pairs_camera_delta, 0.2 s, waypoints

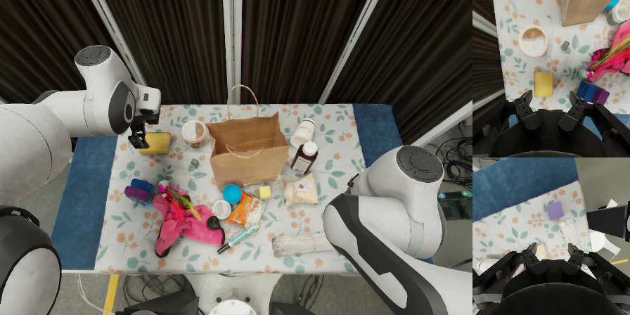R 293 137 722, 2 39 92, -32 87 -37, 70. L -275 -75 833, 2 39 92, 0 92 -39, 80. Camera 879, -2 -39 -92

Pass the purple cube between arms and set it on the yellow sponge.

R: position x=+18 y=+15 z=+13 rotation rx=+0.1 ry=-1.6 rz=-4.7 grip=-1 | L: grip=-1
